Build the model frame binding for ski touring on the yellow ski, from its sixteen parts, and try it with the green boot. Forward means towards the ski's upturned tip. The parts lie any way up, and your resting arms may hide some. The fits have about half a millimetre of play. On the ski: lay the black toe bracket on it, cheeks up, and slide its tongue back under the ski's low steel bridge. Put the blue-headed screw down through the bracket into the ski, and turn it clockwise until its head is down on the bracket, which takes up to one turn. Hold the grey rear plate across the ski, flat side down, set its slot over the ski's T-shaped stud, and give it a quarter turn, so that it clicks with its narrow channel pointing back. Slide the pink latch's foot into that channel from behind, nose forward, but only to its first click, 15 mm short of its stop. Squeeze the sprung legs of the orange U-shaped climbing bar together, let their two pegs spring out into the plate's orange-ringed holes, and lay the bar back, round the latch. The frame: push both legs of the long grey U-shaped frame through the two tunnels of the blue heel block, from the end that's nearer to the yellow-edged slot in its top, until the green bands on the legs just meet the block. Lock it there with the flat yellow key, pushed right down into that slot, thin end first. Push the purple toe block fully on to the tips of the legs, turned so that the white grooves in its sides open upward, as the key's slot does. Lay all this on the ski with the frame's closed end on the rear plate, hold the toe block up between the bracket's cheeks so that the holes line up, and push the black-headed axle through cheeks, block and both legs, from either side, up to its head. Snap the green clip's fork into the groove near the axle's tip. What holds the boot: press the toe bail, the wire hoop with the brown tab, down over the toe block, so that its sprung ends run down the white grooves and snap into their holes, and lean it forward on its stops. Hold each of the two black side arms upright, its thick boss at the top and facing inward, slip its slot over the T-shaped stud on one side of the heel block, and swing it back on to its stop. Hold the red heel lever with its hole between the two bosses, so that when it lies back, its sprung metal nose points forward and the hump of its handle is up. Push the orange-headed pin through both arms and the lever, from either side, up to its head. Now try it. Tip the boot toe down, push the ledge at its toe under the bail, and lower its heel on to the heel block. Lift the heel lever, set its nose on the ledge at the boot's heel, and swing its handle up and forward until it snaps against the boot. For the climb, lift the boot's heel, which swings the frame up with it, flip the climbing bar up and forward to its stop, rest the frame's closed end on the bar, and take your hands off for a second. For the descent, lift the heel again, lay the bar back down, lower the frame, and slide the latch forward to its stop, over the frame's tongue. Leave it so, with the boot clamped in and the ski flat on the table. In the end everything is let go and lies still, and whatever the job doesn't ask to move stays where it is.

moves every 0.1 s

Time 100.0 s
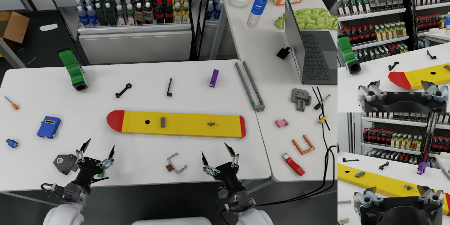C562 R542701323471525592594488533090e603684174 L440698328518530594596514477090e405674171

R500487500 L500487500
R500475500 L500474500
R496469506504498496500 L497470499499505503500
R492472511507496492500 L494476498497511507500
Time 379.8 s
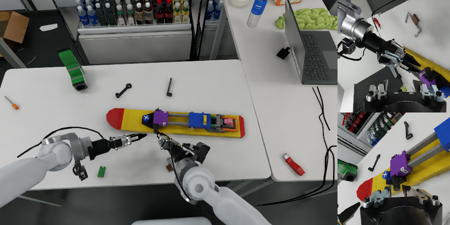C562 R491708339454551573570571495024e595693234 L479688329589524540462586534056e376614242

L486501484488488492500
L486501484488488492500
L487501484488488491500
L487501485488489491500
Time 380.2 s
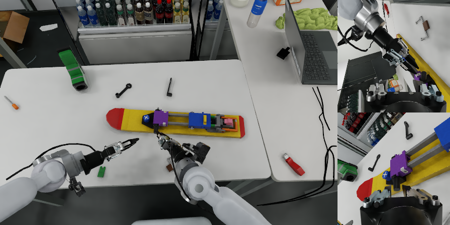C562 R491708339454551573570571495024e595693234 L473687324583520552470595512056e372616230

L487502485487489491500
L486501485487488491500
L487502484488488491500
L487502484488488491500
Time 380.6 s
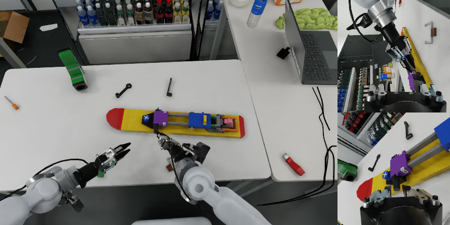C562 R491708339454551573570571495024e595693234 L467688318576519562483598490056e370617218

L487502484488488491500
L487502485488489491500
L487502485488489491500
L486502485488488490500
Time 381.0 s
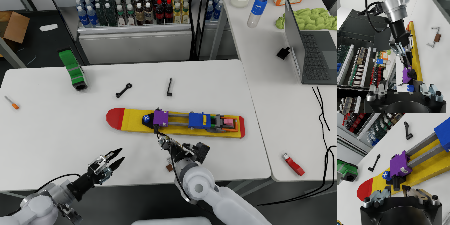C562 R491708339454551573570571495024e595693234 L461688313567520572501596472056e369617205

L487503485488488490500
L487504485489489491500
L487504485489489490500
L487505485488488490500
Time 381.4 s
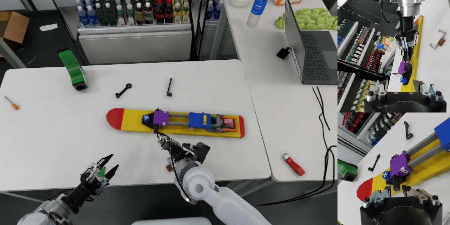C562 R491708339454551573570571495024e595693234 L455690307557523579521589459056e371617193

L487505485488488490500e507504464
L487504485489488489500e508505464
L487503487490488489500
L488505486490489489500
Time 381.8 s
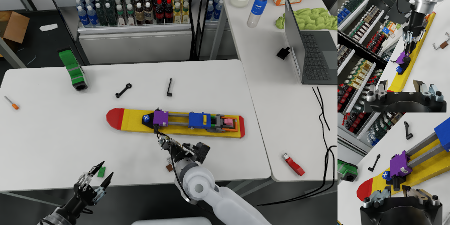C562 R491708339454551573570571495024e595693234 L449691301547528584543576451056e374618180

L488506486490489489500
L488508485489488489500
L488508486489488489500e512503471
L489510486490489489500e513504472
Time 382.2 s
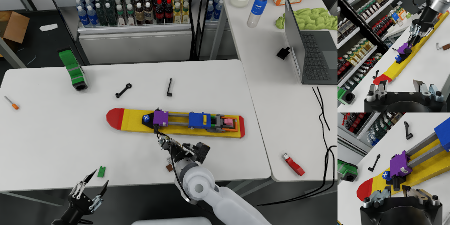C562 R491708339454551573570571495024e595693234 L444695295537534587563559450056e378618170

L488509488491488489500
L489511488490488489500
L490512488490488489500
L491513488491488489500
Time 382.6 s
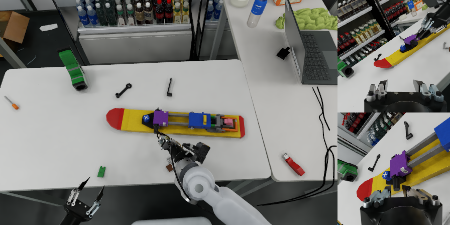C562 R491708339454551573570571495024e595693234 L439699290527540588580541456056e382618163

L491514488491488488500e511505482
L490515488491488488500e512507482
L490514490492488488500
L491515491492488488500
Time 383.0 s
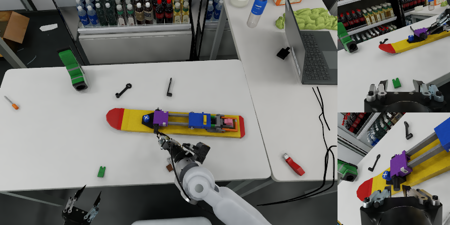C562 R491708339454551573570571495024e595693234 L435705286520546586593520468056e386620157

L491515491491488488500
L492515494492488489500
L494515498493488489500
L497509500496493493500
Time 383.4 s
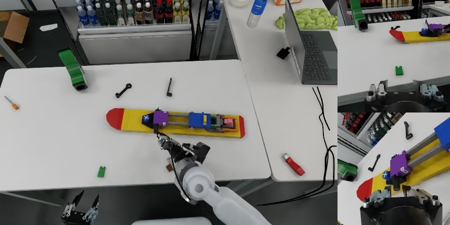C562 R491708339454551573570571495024e595693234 L432711283513553584599502483056e387623156

L500506505
L501507508
L500507508
L500506506
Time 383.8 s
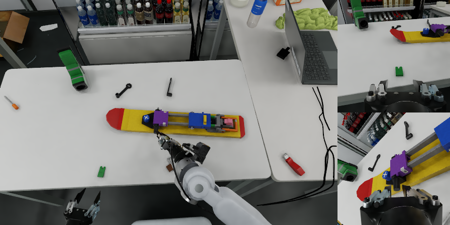C562 R491708339454551573570571495024e595693234 L432713286513553584599500484056e386626158

L500506506
L500506506
L500506506
L500506505
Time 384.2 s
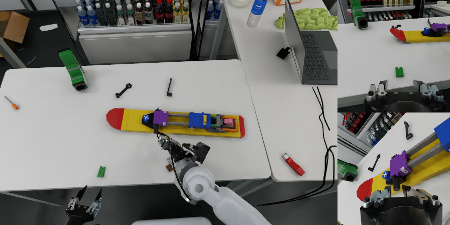C562 R491708339454551573570571495024e595693234 L433715289513553584599500484056e385628161

L499504502e501505500
L499502500e502503497
hold
hold
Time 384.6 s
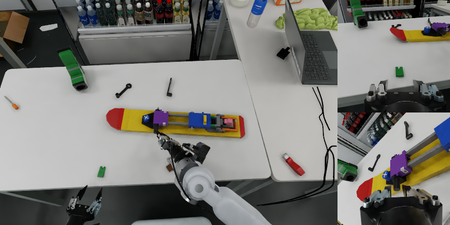C562 R491708339454551573570571495024e595693234 L433715289513553584599500484056e385630161

hold
L500504506500499500482
L502508511499499500482
L503510515499499500488
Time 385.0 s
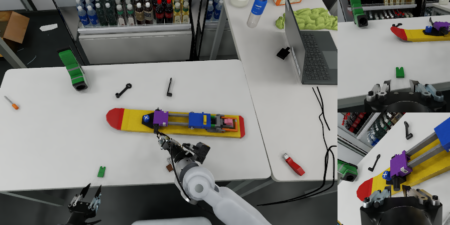C562 R491708339454551573570571495024e595693234 L433717292512553584599500485040e384633164

L503509515
L503508513
L501506508
L501505507
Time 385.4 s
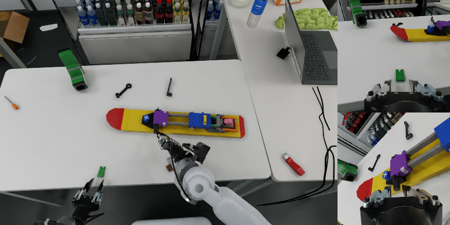C562 R491708339454551573570571495024e595693234 L434720297512553584599500486039e383638168

L501506506
L501505506
L500505506
L500503505
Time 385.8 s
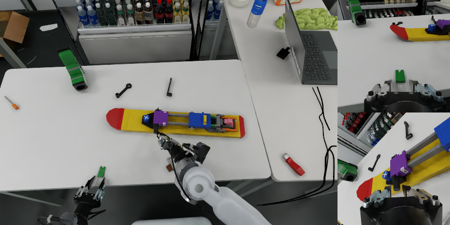C562 R491708339454551573570571495024e595693234 L434721299512553584599500486039e383641170

L500503504
L500504504
L500503503
L500502501
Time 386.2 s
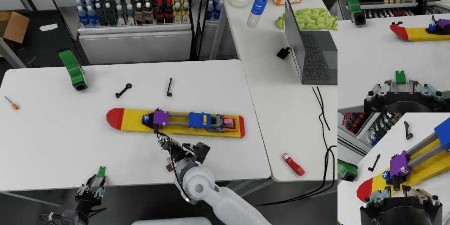C562 R491708339454551573570571495024e595693234 L435722301512553584599500485039e383643171

hold
hold
hold
L499501500500499500471
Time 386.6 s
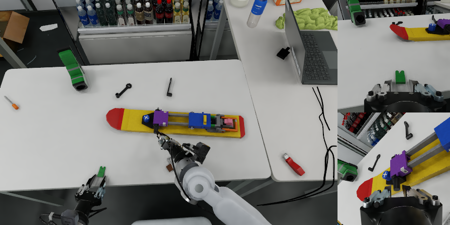C562 R491708339454551573570571495024e595693234 L435722301512553584599500486034e383643171

L499501500500499500471
L500500500500500500481
L500500500500500500489
L500500500500500500489
L500500500500500500489
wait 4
R504489497500498498500 L500487500
